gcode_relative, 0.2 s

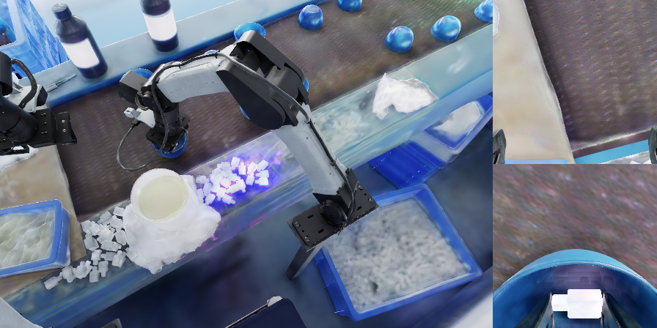R 376 -56 2, 14 9 -99, 56 -83 0, 34. L 413 183 139, 23 -7 -97, -29 -96 0, 97. Camera -121 -4 712, 42 -24 -87, -50 -87 0

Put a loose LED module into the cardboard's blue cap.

T1 G91 G1 X-3.3 Y-2.2 Z15.0 A-0.2 B0.6 C0.0 S41.4
T2 G91 G1 X0.0 Y0.0 Z0.0 A0.0 B0.0 C0.0 S97.9
